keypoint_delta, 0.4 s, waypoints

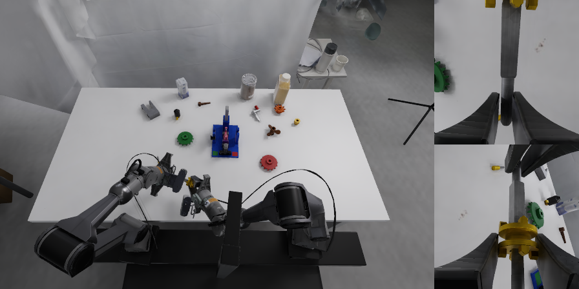R -79 838 343, -50 39 77, 25 -79 56, 33. L -169 829 375, 18 88 43, -35 47 -81, 10. Camera 927, 1 85 52, 100 -2 0

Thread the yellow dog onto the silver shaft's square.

R494502502504490508499506495 L500500500503496508496505492
